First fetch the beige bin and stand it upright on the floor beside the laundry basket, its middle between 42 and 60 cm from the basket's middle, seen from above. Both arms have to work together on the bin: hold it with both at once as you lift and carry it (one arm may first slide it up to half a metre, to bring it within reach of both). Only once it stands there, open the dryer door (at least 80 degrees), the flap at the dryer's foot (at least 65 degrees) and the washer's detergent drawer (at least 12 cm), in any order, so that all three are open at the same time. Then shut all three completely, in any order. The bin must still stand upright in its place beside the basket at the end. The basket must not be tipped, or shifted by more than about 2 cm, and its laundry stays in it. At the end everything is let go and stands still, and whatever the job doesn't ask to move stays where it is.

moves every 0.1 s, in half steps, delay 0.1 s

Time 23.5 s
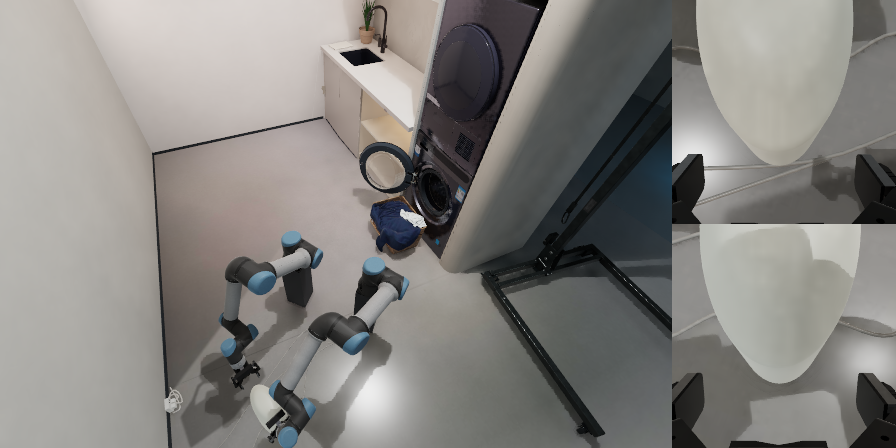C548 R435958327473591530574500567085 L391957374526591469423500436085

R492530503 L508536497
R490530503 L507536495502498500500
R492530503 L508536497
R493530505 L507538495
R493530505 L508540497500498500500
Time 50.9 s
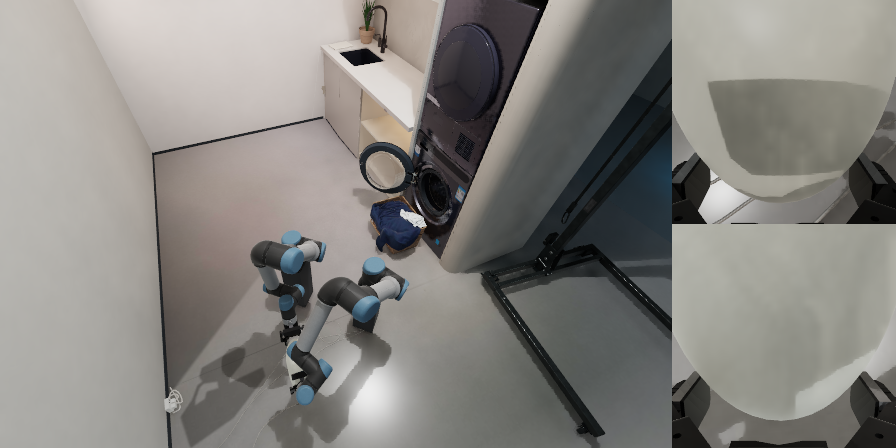C548 R463938369489591540596499528078 L448937419511591461404500473079

R504486532502508502500 L525482507494506501500
R504488532502508502500 L525482507494506501500
R501488528502506500500 L520482502494504501500
R502488530502506500500 L521484504494504501500
R502488530502508500500 L521482504494504501500
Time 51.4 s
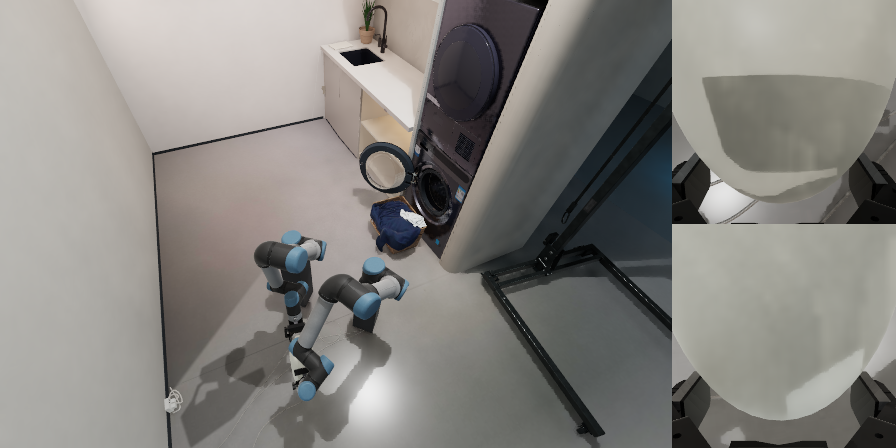C548 R466937373491591541597499523078 L453936424509592461403500478079

R504488534502508502500 L525482507494506501500
R506488534502508502500 L525482507494506499500
R506488534502508502500 L525480507492506499500
R506488534502508500500 L525482507492506501500
R506488534502508500500 L523482507494506501500
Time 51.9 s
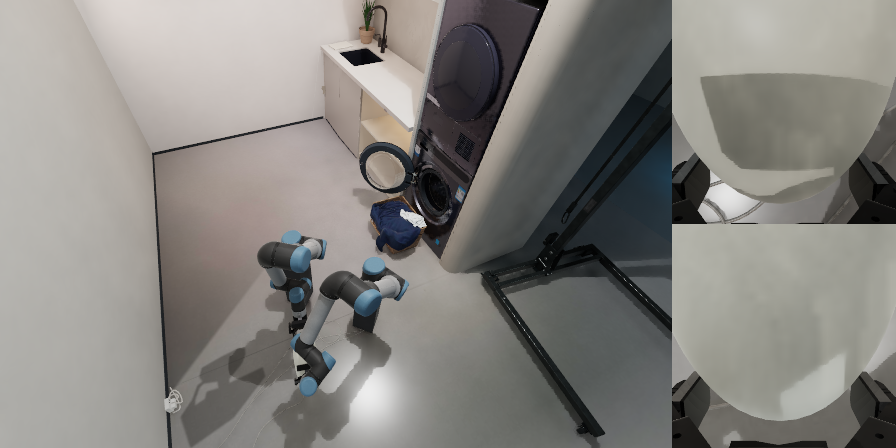C548 R469936377493591541598499518078 L459935428508591460402500482079

R504488530502506500500 L519484504494504501500
R502490532502506502500 L519484504494504499500
R504490532502506502500 L521484505494504501500
R506488535504508501500 L523482509494506501500
R506488535504508500500 L523482507494506501500
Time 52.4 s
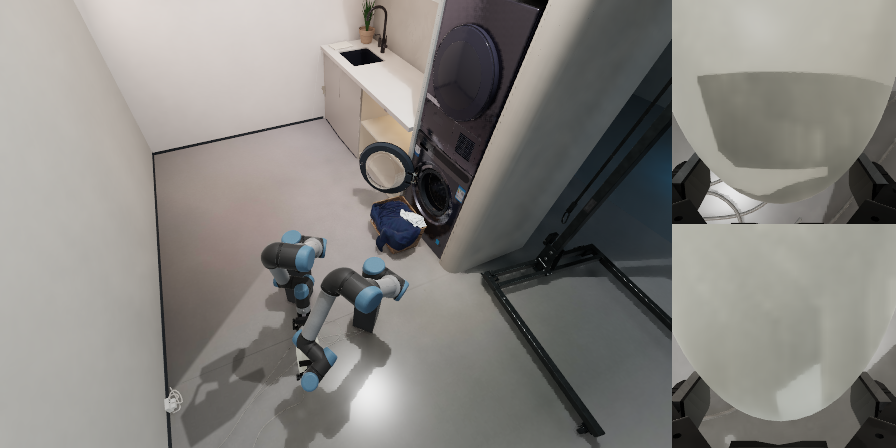C548 R472935382494591541599500515078 L463934433506592460401500486079

R506488535502508500500 L523482507494506501500
R506490535502508500500 L523482509494506501500
R506490535502506502500 L523482507492506501500
R504490530504506501500 L518482502492504499500
R506488532502506500500 L518482502494504499500
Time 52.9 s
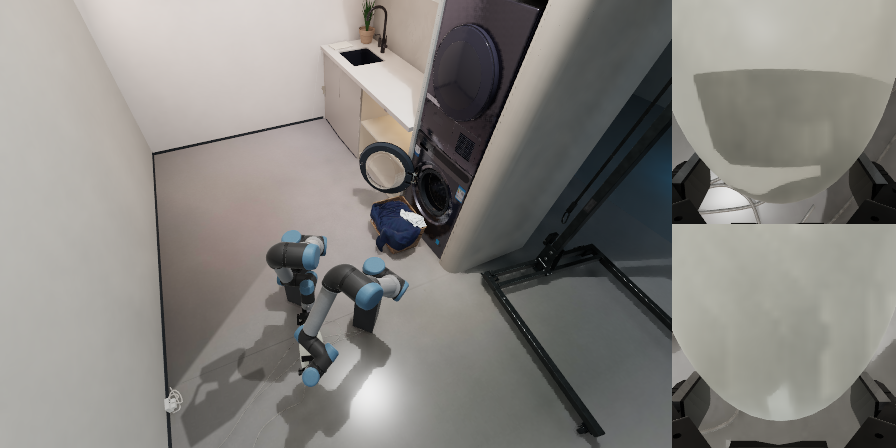C548 R474934386496591541599499510078 L468933438504592460400500491079

R504488534504506500500 L519480504494504499500
R507486537502506500500 L521480509494506501500
R505488538504506501500 L521480507492506501500
R507486537502508500500 L521480509492506501500
R507488537504508500500 L521478507492506499500
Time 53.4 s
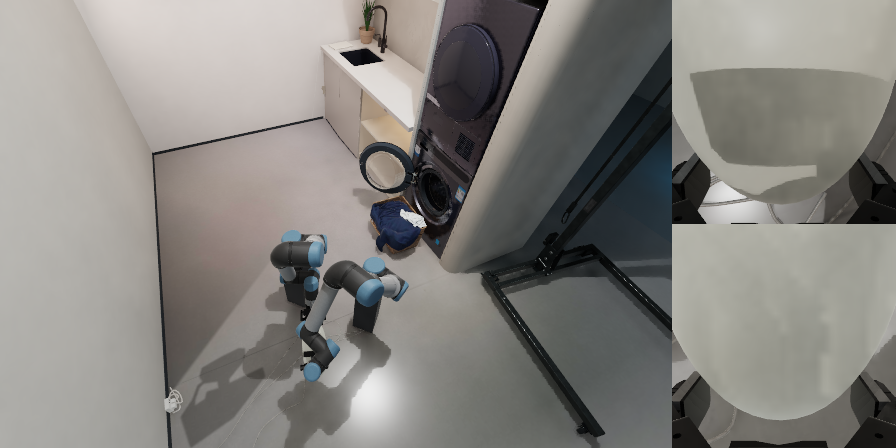C548 R477932391498591541600499506078 L473932443502592460400500495079

R507486537502508500500 L521478509494506499500
R506488534504506501500 L519480504494506499500
R504488534502506502500 L519480506494506501500
R504490536504506500500 L519482506494506499500
R507490539502506500500 L521480509494506499500
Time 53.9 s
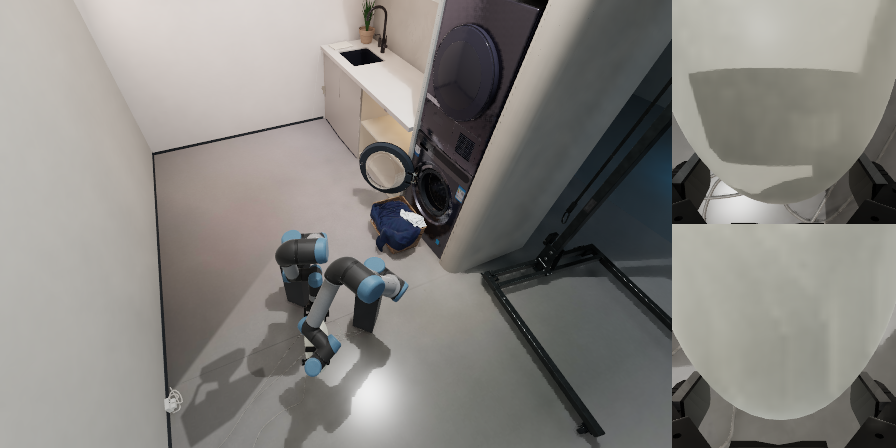C548 R479931396500591541600500501078 L477930448500592460400500499079

R507488539504506500500 L521480509494506499500
R507488539502508500500 L521480509492508501500
R505488540504508500500 L519480510492508499500
R505490540504508500500 L521480509492506499500
R506490535504506500500 L517482506494504499500
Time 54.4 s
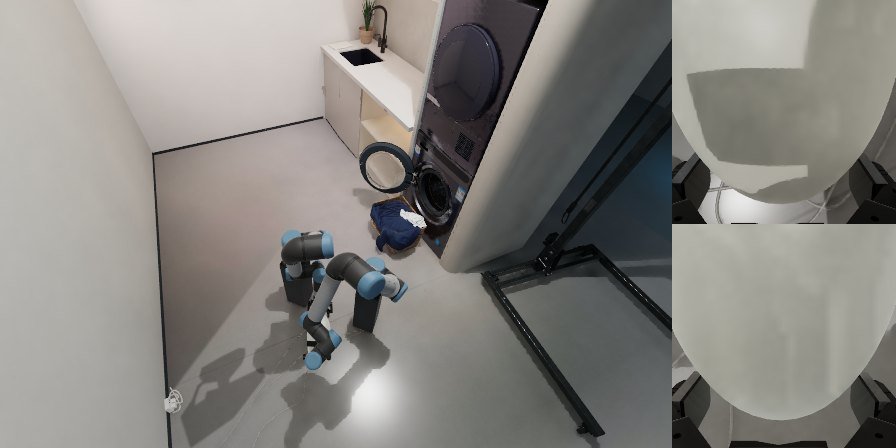C548 R480929402502591541600499496078 L482929454498591460400500504079

R506492535502506500500 L517482506494506499500
R505492538502506502500 L517484508494506499500
R505494542504506500500 L518484512494508499500
R505492542504506500500 L518484512494508501500
R505492542504508500500 L520484512494508499500
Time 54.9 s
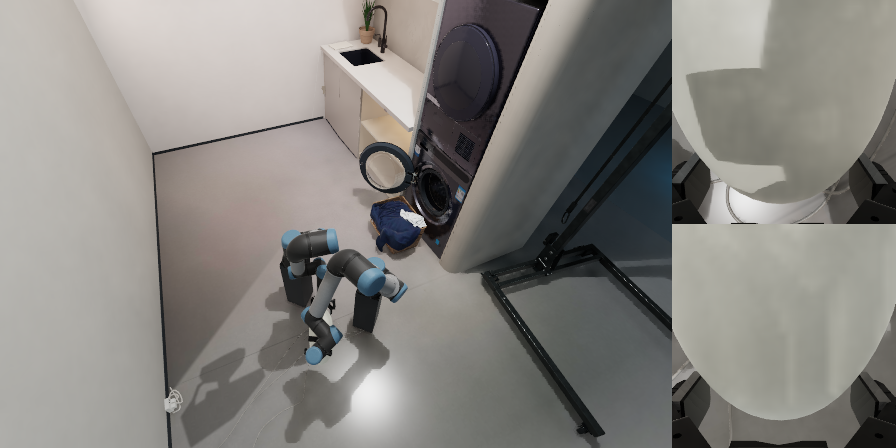C548 R482929407504591541600499492078 L485928459497592460400500508079

R507492541502508500500 L520486512494508499500
R507494541504508500500 L520486512494508499500
R507494537504506500500 L515486508494506501500
R505496538504506500500 L515486508494506499500
R505496540 L513488510494506499500
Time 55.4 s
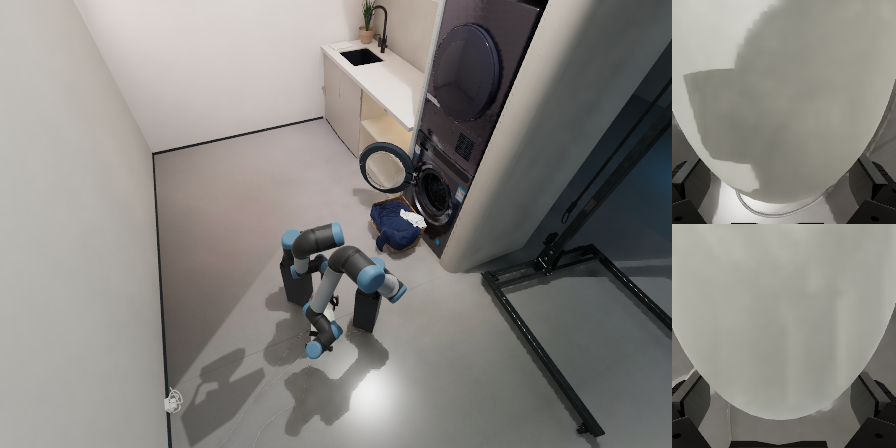C548 R483928413506591541599499487078 L489928465494592460401500513079

R505496544502506500500 L516488514494506499500
R507496543502506500500 L516488514494506501500
R505496544504508500500 L518488514494508499500
R507498543504508500500 L518488514494508499500
R507496541504506500500 L516490514494508499500
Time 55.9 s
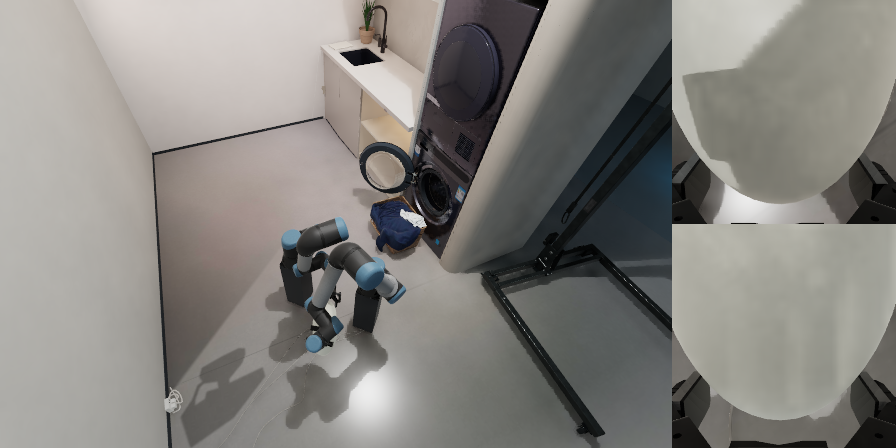C548 R484928420508591540598499483078 L493928472493592460402500518079

R507496539502506500500 L514490512494506499500
R505496538 L513490508494506499500
R504498536504504500500 L511490509496506499500
R506498534504504500500 L511490507496506500500
R506498532 L509490505494504499500
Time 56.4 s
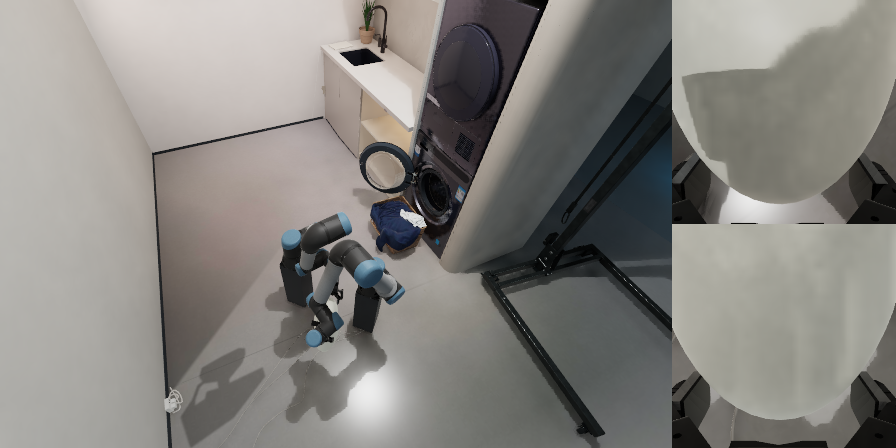C548 R485929426509591540598500479078 L495928477491592461402500522079

R504496530502504500500 L508490503494504499500
R503496528 L508490501494504499500
R505496526 L508490499494504501500
R505498524504502500500 L508490497494504501500
R505498524504504500500 L506490497494504499500
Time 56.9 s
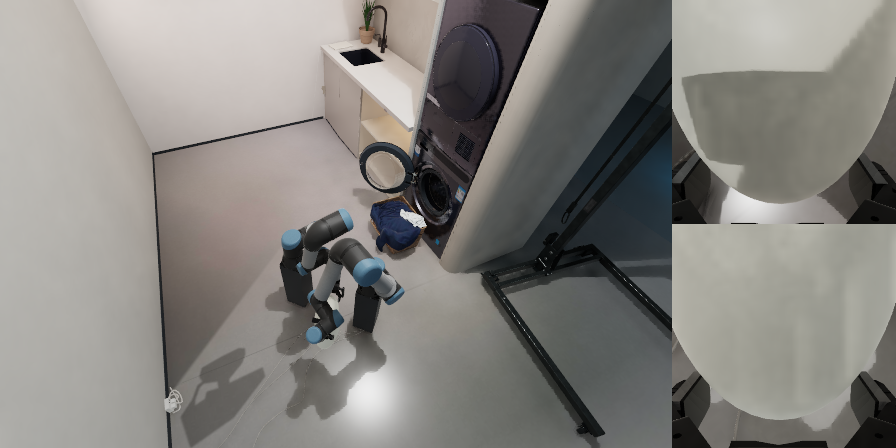C548 R485929430510591540597500477078 L497928481490591461403500524079

R503496522 L505490495496504499500
R505496522 L505490495
R504498520 L505490495
R504498520 L505490495494502499500
R504498520502502498500 L505490493494502499500
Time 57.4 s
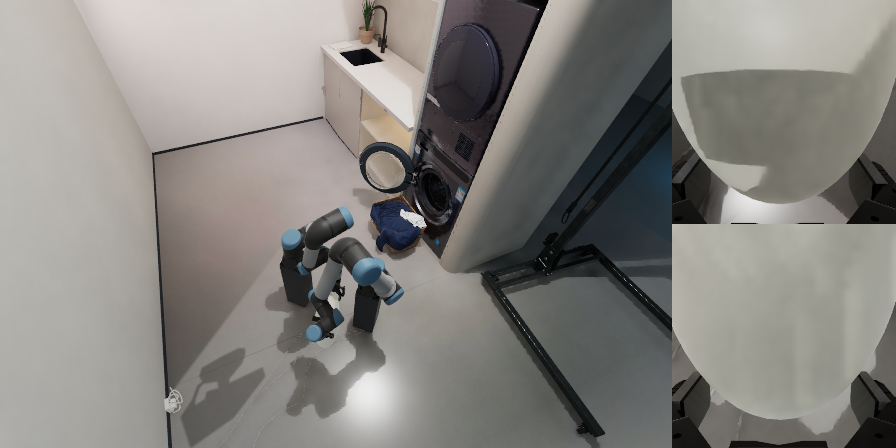C548 R485929432510591540597500476078 L498929482490592461403500525079

R504498520 L505490493494502499500
R504496518 L503492494
R504496518 L503490492
R504496518 L503492492
R504498518 L503490494
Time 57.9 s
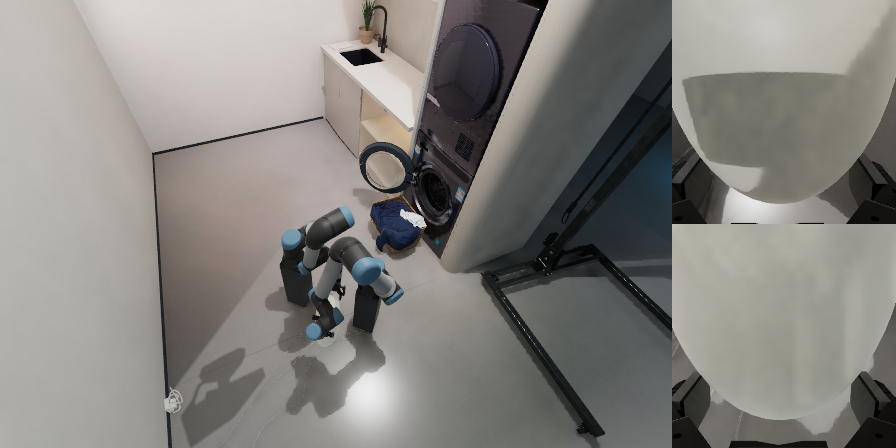C548 R486929433511591539597499475078 L498929484490591461403500525079

R502496518504502500500 L503490494496504500500
R502496518 L503490494496504500500
R502496518 L503490494494504499500
R504498518 L503492494494502499500
R504496518 L503492494
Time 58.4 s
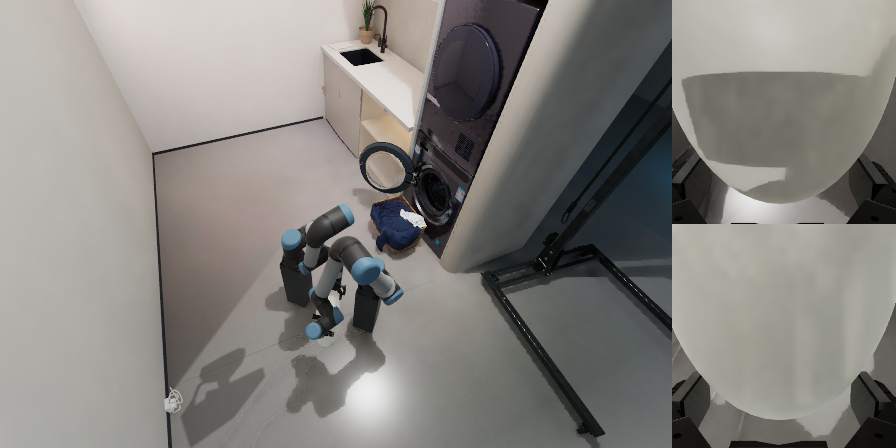C548 R486929434511591540597499474078 L499929485489591461404500527079

R504496516 L503492492
R504496514 L503490490
R503496512 L503490488
R503496512 L503490488
R503496512 L503490488
R503496512 L503490488
R503496512 L501490488
R503496512 L501490488
R503496512 L503490488
R503498524502504500500 L506492499
R504498536 L509492511496504499500
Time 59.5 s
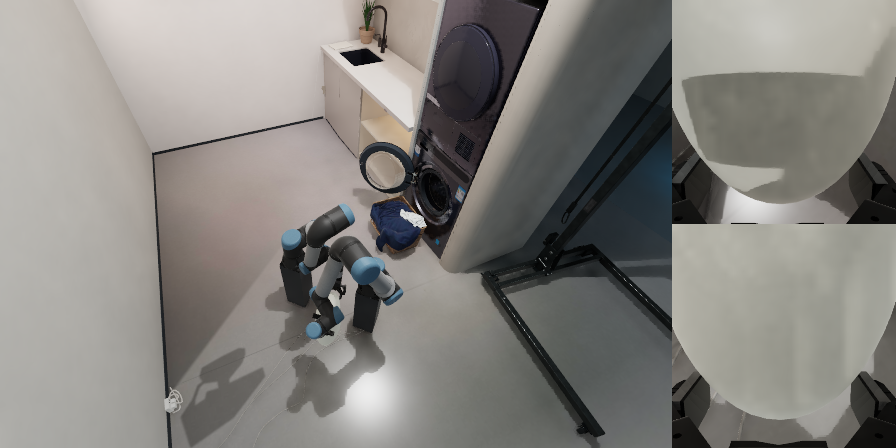C548 R486929435511591540596499474078 L499929486489591461404500527079

R505498544502506500500 L512492519496506499500
R507498543 L512492519496508499500
R507498543504506500500 L512494519494506501500
R507498543504506500500 L512494519494506501500
R507498543504506498500 L512494519494506501500
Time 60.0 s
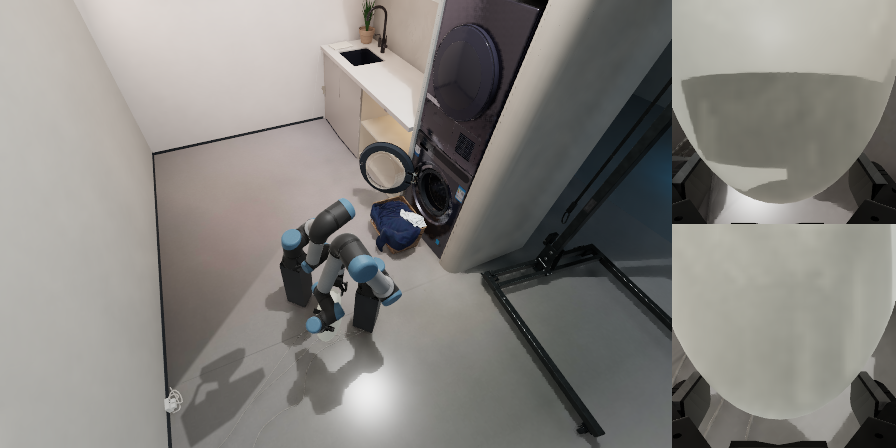C548 R486930442513591539595500470078 L502929492487592462405500530079

R507498537 L510492513496506499500
R507498537502504500500 L510492513496504499500
R507498537 L510492515496504499500
R507498543 L510492519496506499500
R507498543504504498500 L510492519496506499500
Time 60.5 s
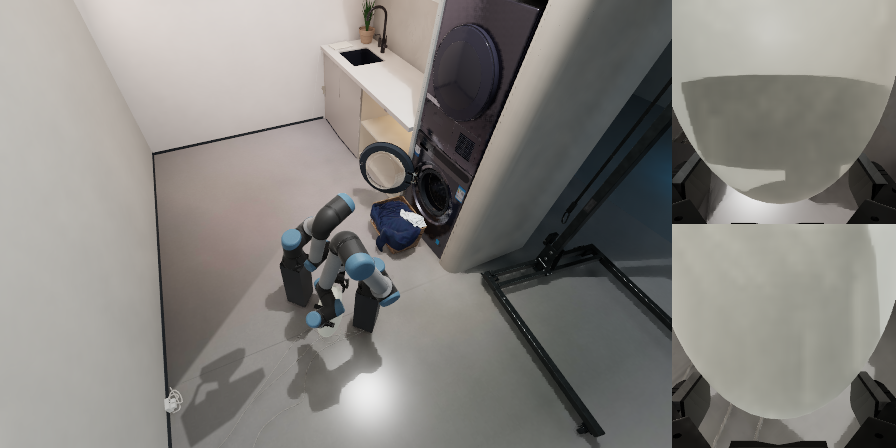C548 R487930449514591538594500467078 L504930498486592462406499533079

R507498543 L510494519496506499500
R509498543504504498500 L510494519494504501500
R509498541502504500500 L510494519494504501500
R508496535 L510492513494504499500
R506496534 L507492511
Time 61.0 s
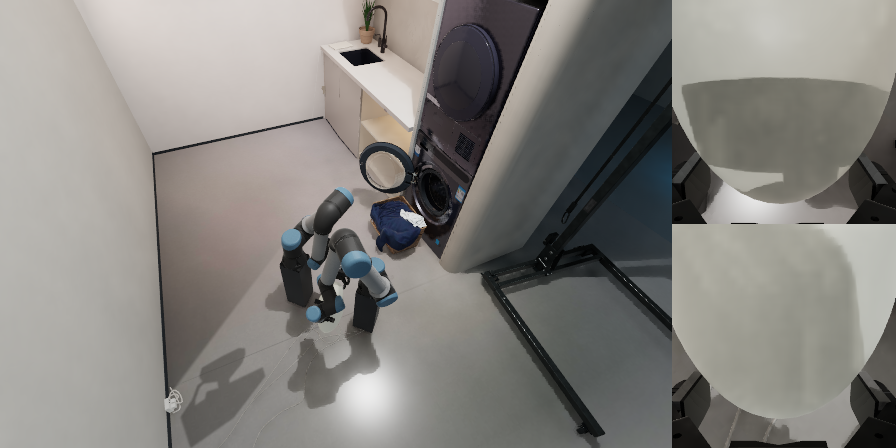C548 R487930456515591538593499464078 L505930505485591463407499536079

R508496531 L507492511
R506496532504502500500 L505492511
R506496530 L507492509496502500500
R505496528 L505492505
R505496526 L505492505
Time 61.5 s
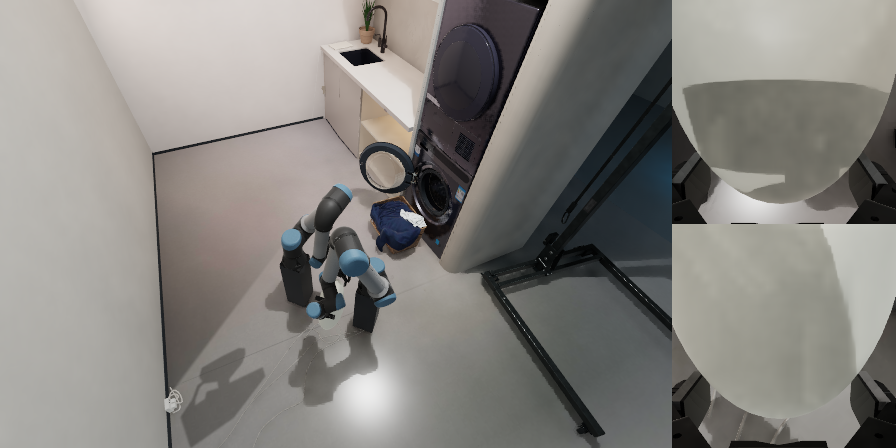C548 R488930461515591538593500463078 L507930510484591463407499537079

R505496524502502500500 L504492503496502499500
R505496524 L504492503
R505496522 L504492501
R506496519 L504492501
R506496519 L504492500496502500500
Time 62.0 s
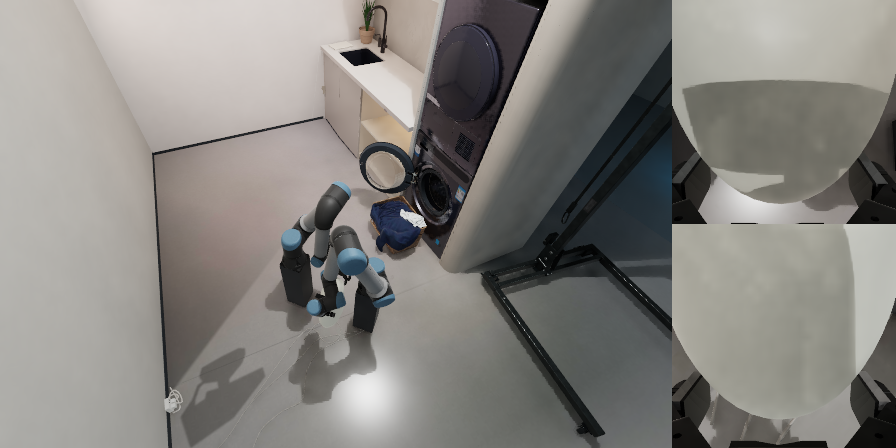C548 R488930464516591538593500462078 L507930513484592463407499538079

R506496519 L504492500
R504496518502502498500 L504492498
R504496516 L504492498
R504496516 L503492496
R506496515 L501494496
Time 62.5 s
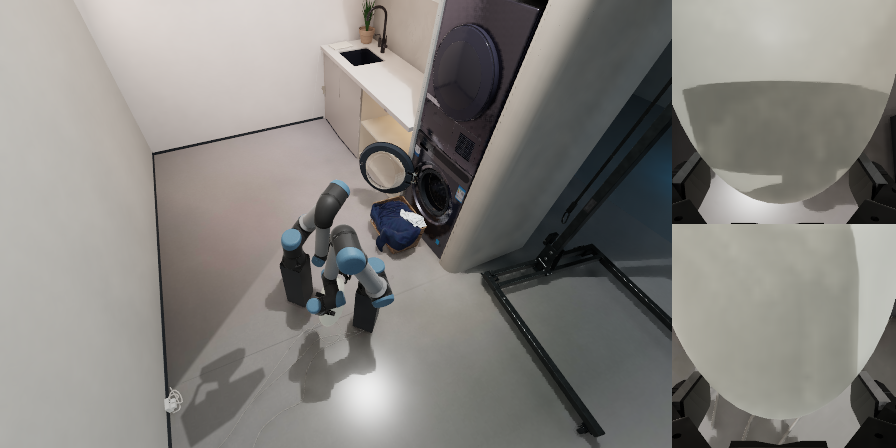C548 R488930466516591537592499462078 L508930514484591463408499538079

R504496516 L501494496496502499500
R506496515 L503494496
R506496515 L504492498
R506496515 L502492498
R504496516 L502492498
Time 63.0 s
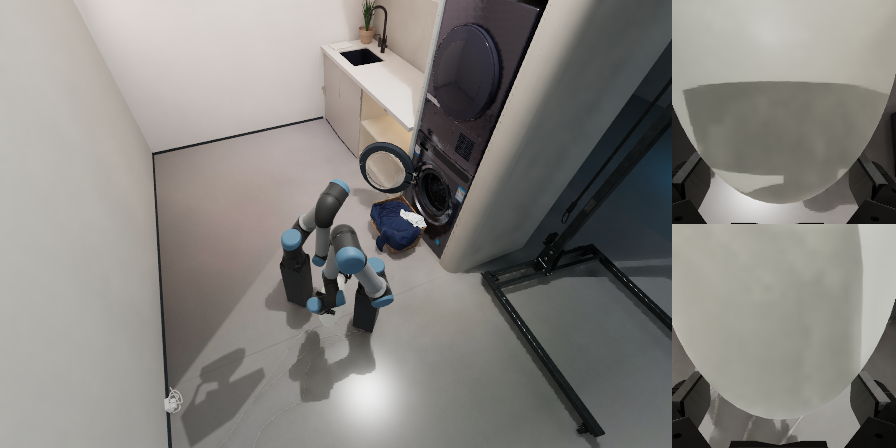C548 R489931467516591537592499461078 L508931515484591463408499539079

R504496516 L501494496
R504496516504502500500 L502494498
R504496516 L502494498
R504496514 L501494496
R505496511 L501492494
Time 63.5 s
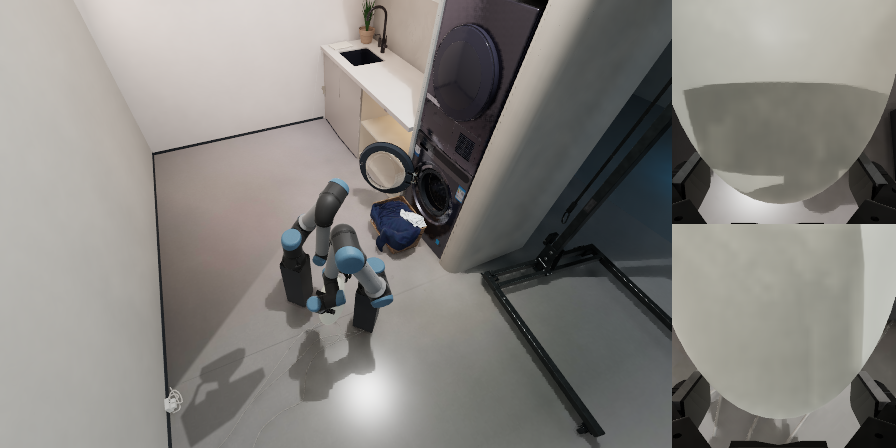C548 R489930468517591537592499461078 L508931517484591463408499539079

R505496509 L501492492
R505496509 L501492492
R503496510 L501494492
R503496510 L501494492
R503496510 L501494492
R505496509 L501494492
R505496509 L501494492
R505496522 L502494504496502500500
R506496534 L504494514
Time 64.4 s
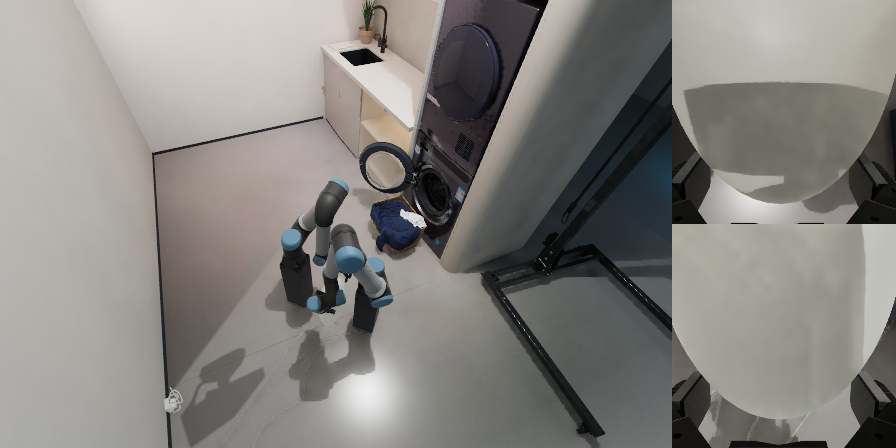C548 R489930469517591537592499461078 L508930517484591463408499539079

R507496541 L507494523496504499500
R507496541504502500500 L507494523
R507496541 L507494523
R507496541502504500500 L507494523496502500500
R509498541 L507494523
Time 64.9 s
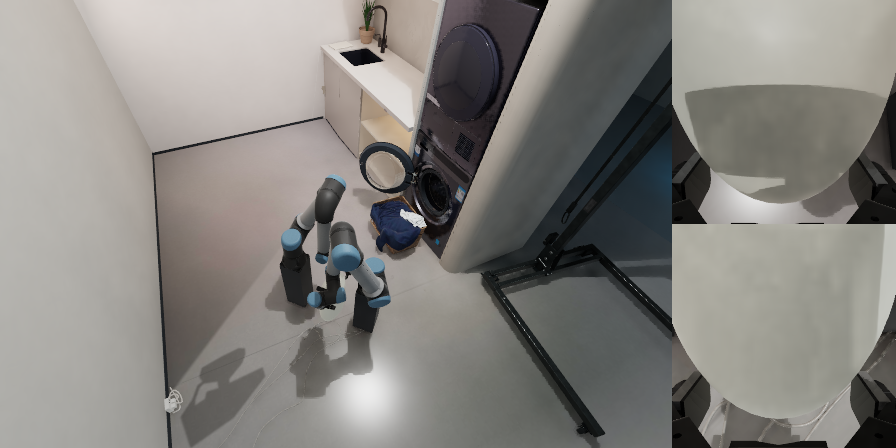C548 R489930476516591537592500460078 L509931523483591463409500540079

R508498535 L506494517
R508498533 L504494518498502498500
R509496537 L504494520
R509496541504502498500 L507494525
R509496541 L505494526
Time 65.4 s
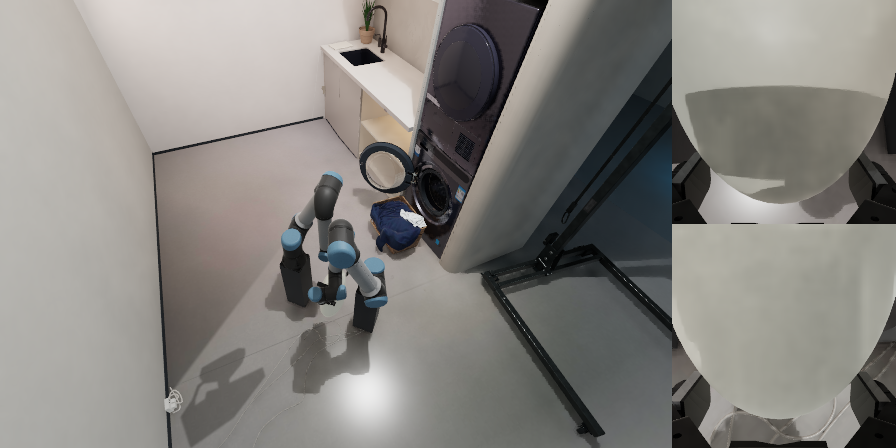C548 R489930482517592537591500459078 L510931530483591463409499542079

R509498541 L505494526496502500500
R507498541 L505494526
R509498541504502498500 L505494526
R508496535 L504494518
R506496535 L504494520
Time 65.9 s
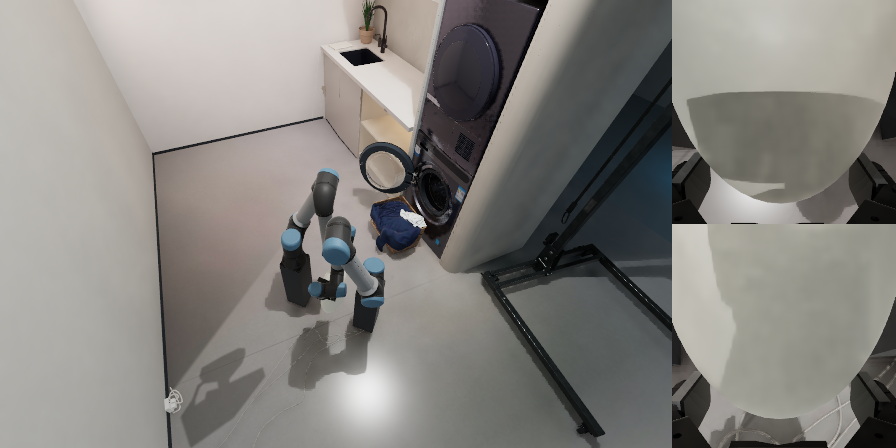C548 R490930490517591537591500458078 L512930537482591463409499542079

R507496537 L503494522
R507496541 L503494526
R507496541502502500500 L503494526498502500500
R507496541 L503494526
R505496542 L503494526
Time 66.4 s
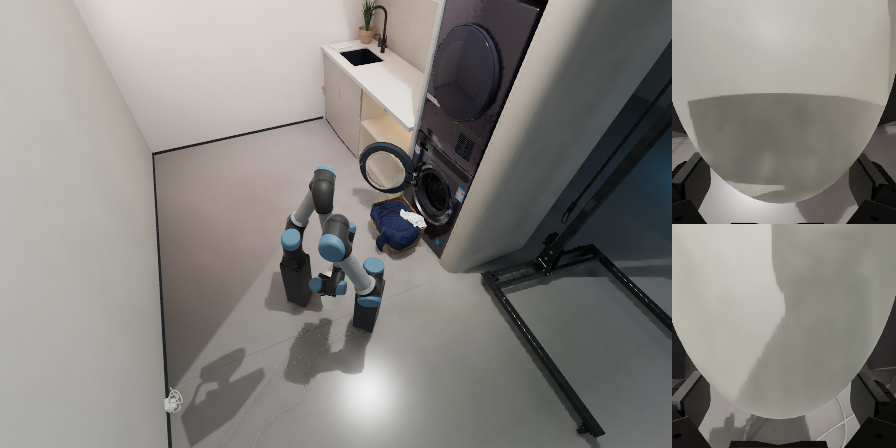C548 R491930496518591536590500457078 L513930544482591464410499543079

R507496541 L501496524
R506496534 L500496518
R506496534 L500496518
R505494538 L498496520
R505494544 L499496526
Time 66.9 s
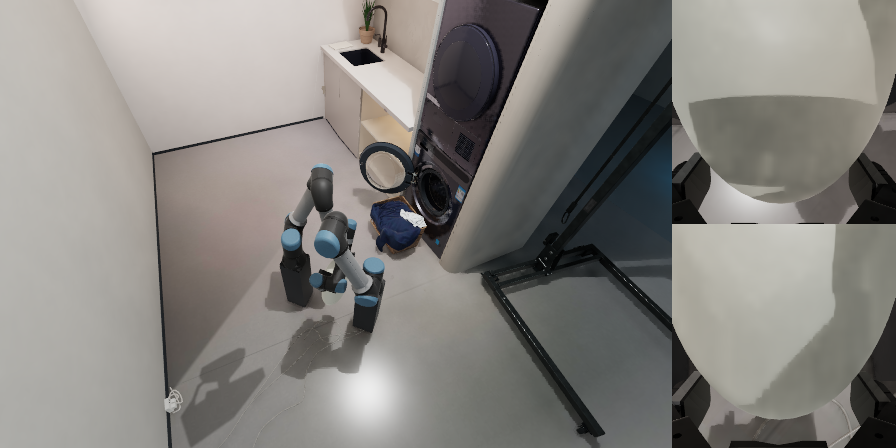C548 R491930503518592536590500457078 L513930550482591464410499543079

R505494544 L499494526
R505496542 L501494526
R505496542 L499496526
R505494542 L499496524
R505494538 L498496520
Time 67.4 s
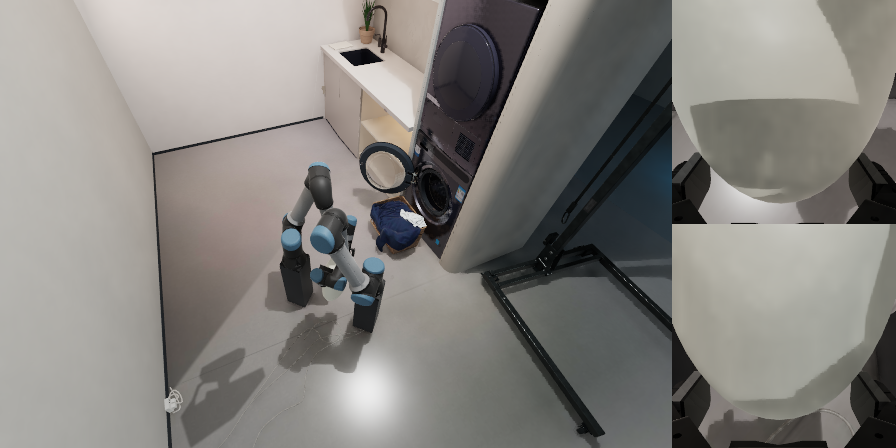C548 R492930510518592536590499457078 L514930557482591464410499543079

R505494538 L498496520
R505494540 L497498523
R503494542 L497498525
R503494542 L495498525
R503494542 L495498525
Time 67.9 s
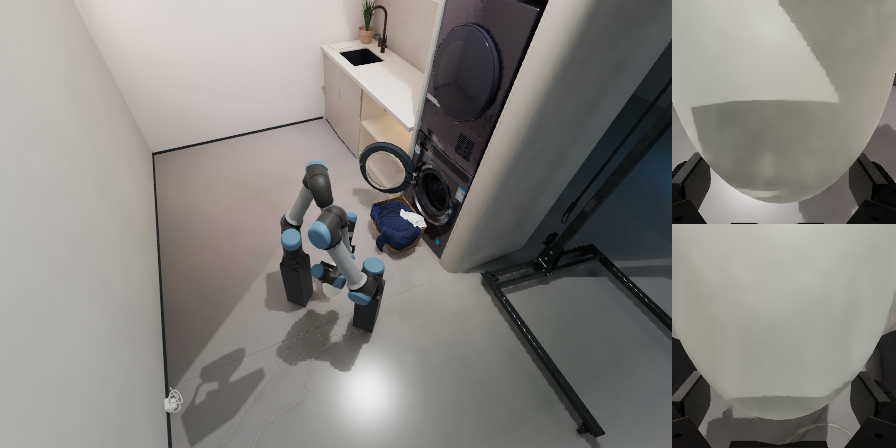C548 R492930517518592536590499457078 L514930564482591464410499543079

R503494544 L495498527
R503494544 L493500525496498502500
R502494536 L492500519
R502494536504500501500 L492500519
R501494538 L493500521
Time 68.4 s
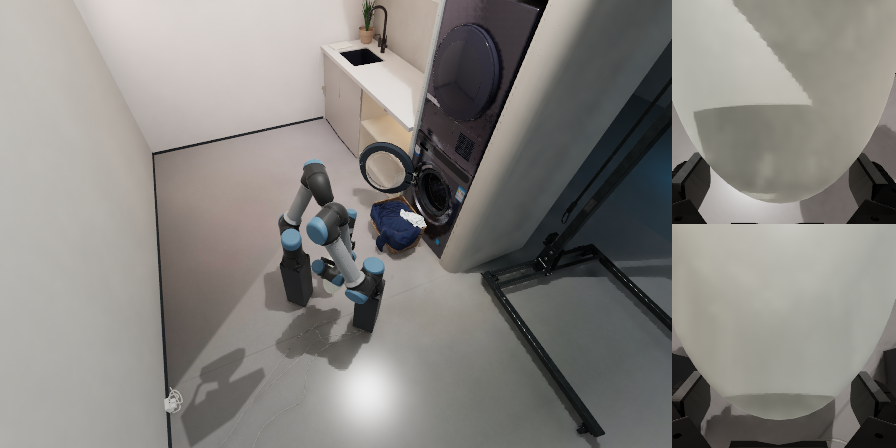C548 R493930524518592536591499457078 L515930571482591463410499543079

R501496544504498501500 L491500525496498500500
R501496542 L489502526
R501496544 L491500525
R501494544 L491502523498498502500
R501494544 L491500523
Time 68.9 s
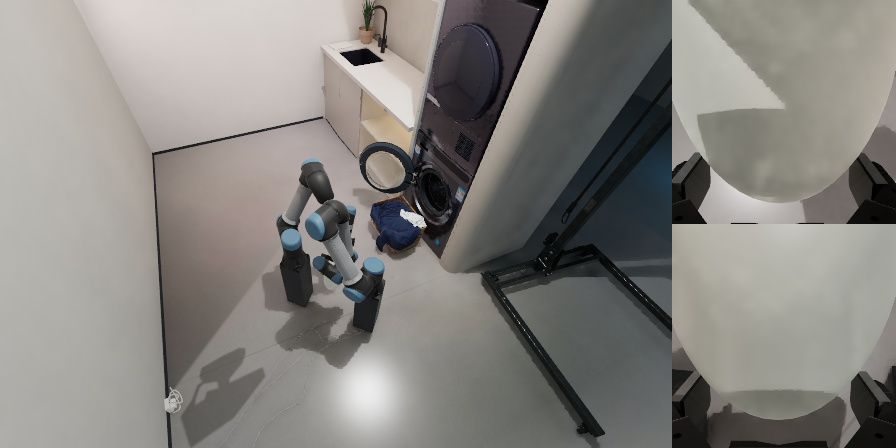C548 R493930531517591537591500459078 L515930578483591463409500542079

R500494536504500500500 L490502517
R501494538 L488502518496498502500
R501494540504498500500 L488504520496496502500
R501494544 L489504526
R501496544 L489504524
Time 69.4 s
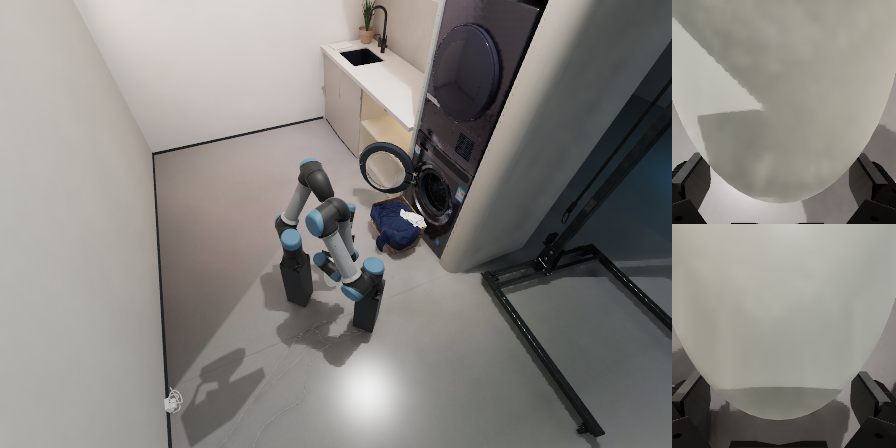C548 R494930537517591537592499460078 L514930585484591463408500540079

R499496544504500501500 L489502524496498502500
R499496544 L487502524
R500494546504498501500 L487504524496496502500
R501494538 L488504516
R501496538 L488504516
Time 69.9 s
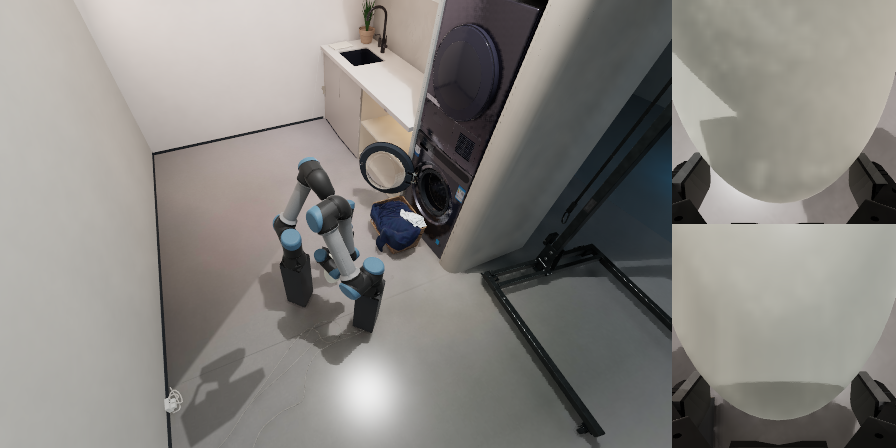C548 R494930544516592537592499462078 L514930592484591463408500538079

R499496540506500501500 L488504518496498502500
R500498546 L487506524
R502498546504498501500 L487508522496496502500
R502498546 L489508522
R502496546504498500500 L487508522
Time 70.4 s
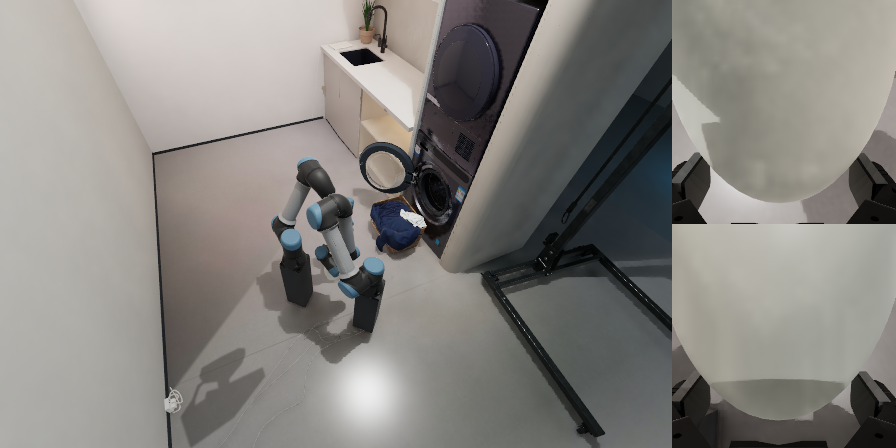C548 R495932551515592537593500464078 L513931599485591462407500537079

R500496546 L487506522496496502500
R499494538 L488506514
R501498538504500501500 L488506514
R501498540504498501500 L488508516
R502500546506498501500 L487510522496498502500
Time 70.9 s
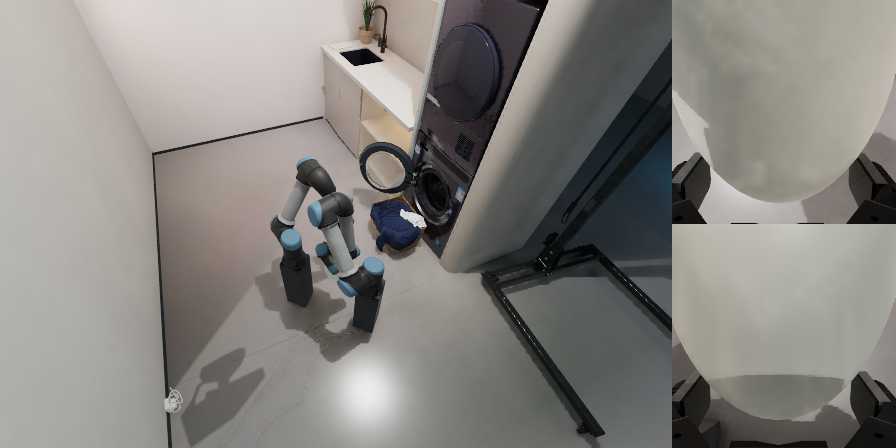C548 R495933557515592538594499465078 L513933605486591462406500535079

R502500546506498501500 L486512520496496502500
R502500546 L486512520496496502500
R502500548504498501500 L487512522
R500498548 L487510522496496502500
R501498540 L488508514
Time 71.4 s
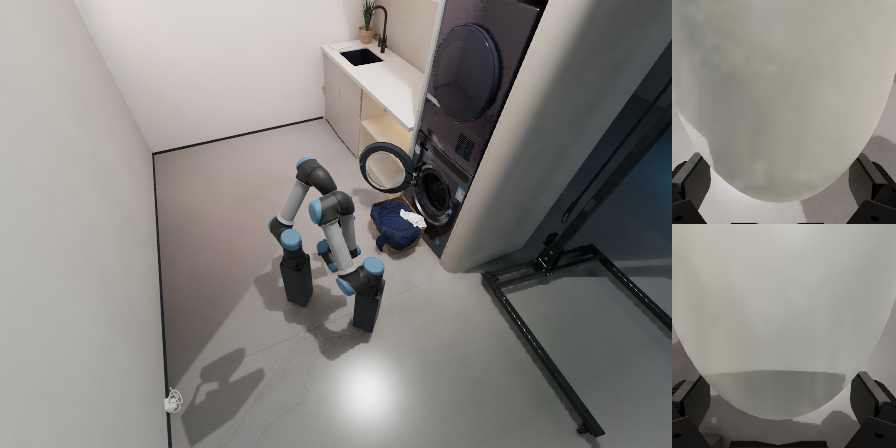C548 R495935564513591538595500468078 L512935613487591462405500533079

R501498538506500499500 L487510512
R503502540 L487514512
R502504546504498500500 L488516518496498502500
R502504546 L488516518496496502500
R502502546504498501500 L486516518494496503500
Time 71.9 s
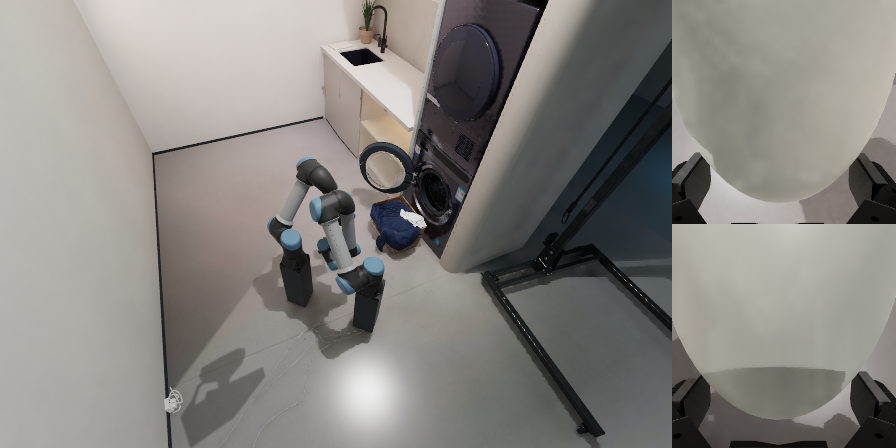C548 R495937569513591538595499469078 L511937619487591462405500531079

R502504546506498501500 L486516518494496503500
R504504548506498501500 L488514518
R503502542 L490512513
R501500542 L489514511
R501502542 L487518512496498502500
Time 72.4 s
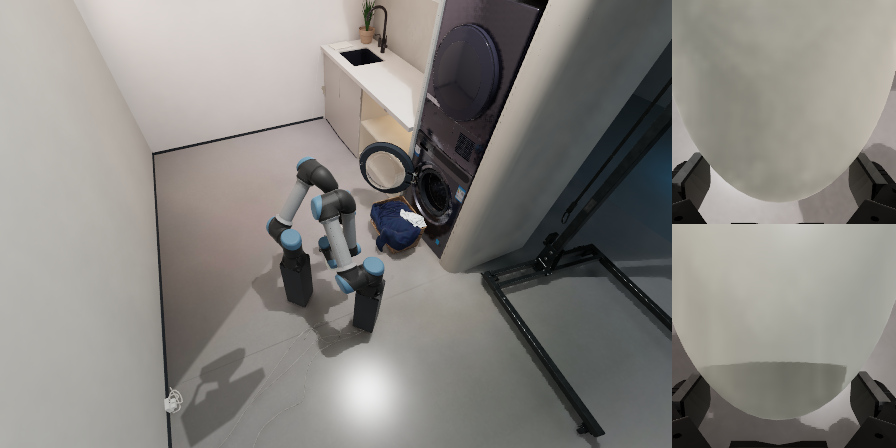C548 R496940576512591539596500471078 L511940625488591461404500529079

R502506546506500501500 L488520516
R504506546506498501500 L488520516496496500500
R504506546 L488520516
R504506546 L490520515
R504506546504500501500 L490520515
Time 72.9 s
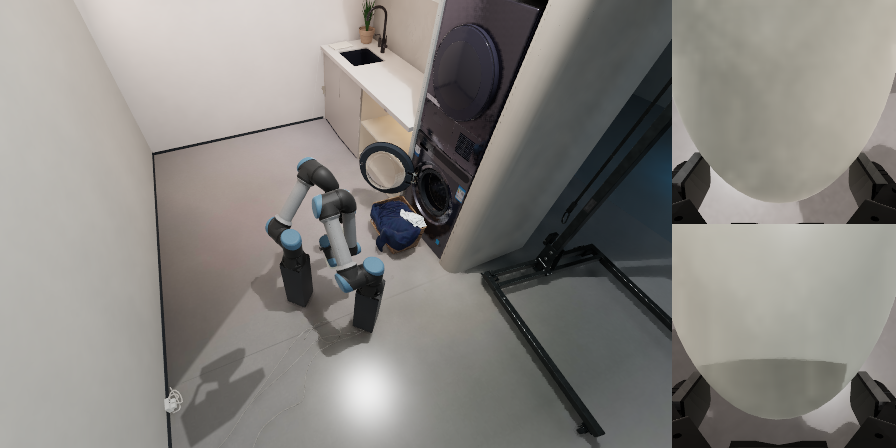C548 R496943581511591539596500473078 L510943631489591461404500527079

R503502542 L489516509496498502500
R503504540 L489516509
R503506540506500499500 L489520509
R503508544506500499500 L490524513494498503500
R503508544 L489524511496496502500
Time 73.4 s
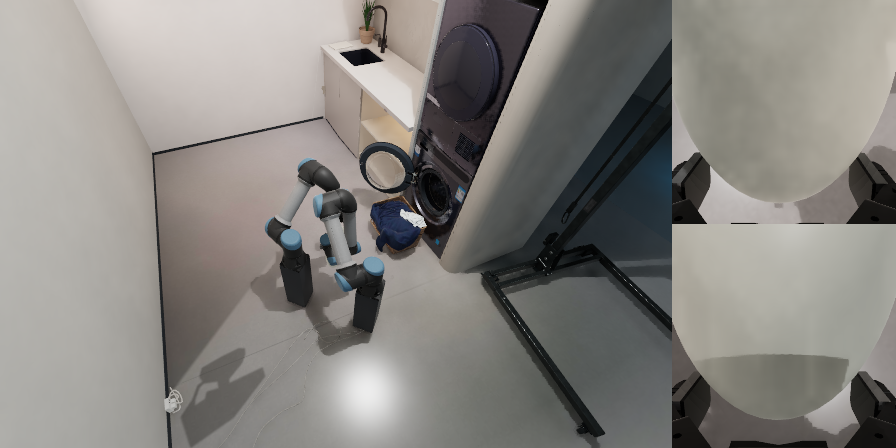C548 R497947587511591539597500474078 L510947637489591461403500526079

R504508546506500501500 L490522513
R504510546 L490522513
R504508546506498501500 L490522513494498503500
R503504540 L491520505494498503500
R503504538 L491520505
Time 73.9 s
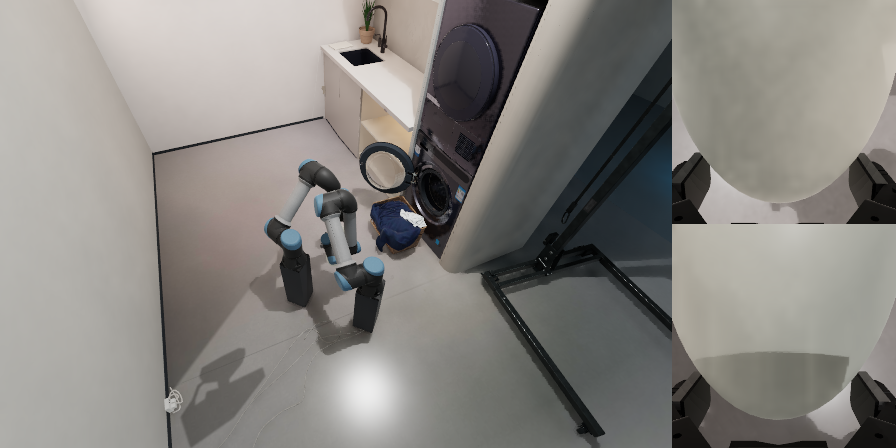C548 R497952593510591539597500476078 L510952643490591461403500524079

R503506540 L491522505
R503510544 L491526509
R503512544 L491528509496498500500
R503512544506500499500 L489528509
R503510544 L489528509
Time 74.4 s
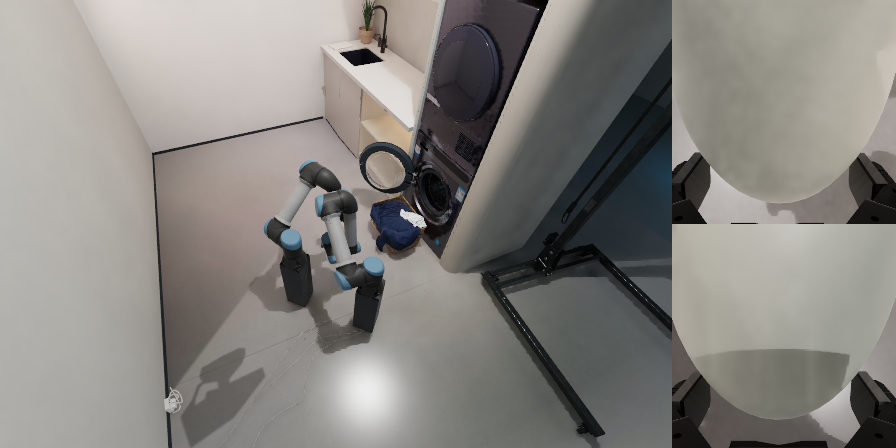C548 R497956597510591540597500476078 L510956648490591461403500524079

R505510544506498501500 L491526509
R505506538 L490522503494498503500
R504508536 L490524501494498503500
R502510536 L490528499
R505514538 L490532503
